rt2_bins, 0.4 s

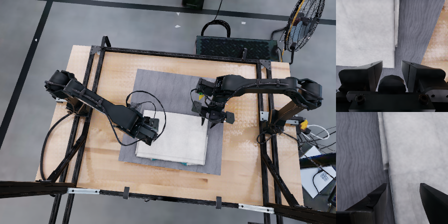R -44 -138 130, -53 19 -83, 20 98 10, 33. L -66 149 143, 34 -9 -93, 4 100 -8, 33. Camera -305 20 1022, 32 2 -95, 9 -100 1

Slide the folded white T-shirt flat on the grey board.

0 132 125 126 126 131 138 148 130 128 123 131 124 128 149
